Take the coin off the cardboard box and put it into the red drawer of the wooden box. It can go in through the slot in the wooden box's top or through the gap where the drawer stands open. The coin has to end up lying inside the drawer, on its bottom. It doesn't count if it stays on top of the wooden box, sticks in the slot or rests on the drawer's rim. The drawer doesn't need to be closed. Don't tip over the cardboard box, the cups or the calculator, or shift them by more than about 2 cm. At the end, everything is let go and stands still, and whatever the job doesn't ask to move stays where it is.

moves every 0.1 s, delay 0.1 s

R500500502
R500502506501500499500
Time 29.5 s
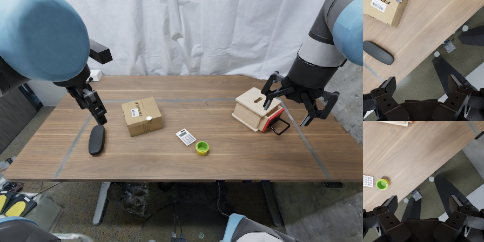C546 R570581329499600500575501434085 L446578328501600502575500434085

R500504513502501499500
R499507520504502498500
R498510526505503498500
R496512532506503497500
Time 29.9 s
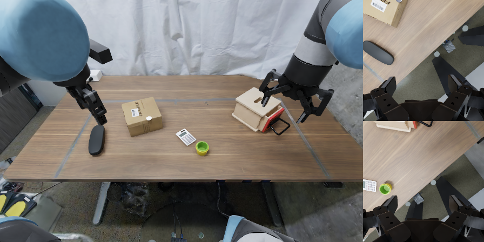C546 R570582335500600503574502433085 L446578328501600502575500434085

R494514537506503497500
R491516542508503497500
R487519545509504498500
R482521548511504499500
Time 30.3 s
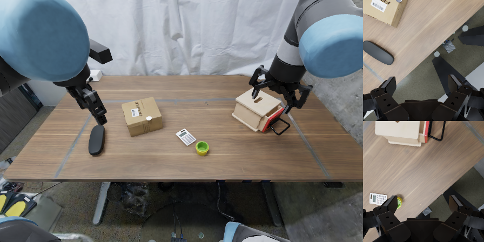C546 R568586349504599513572506431085 L446578328501600502575500434085

R477522550511504499500
R472523550512504500500
R467524549513505501500
R461526546513505502500
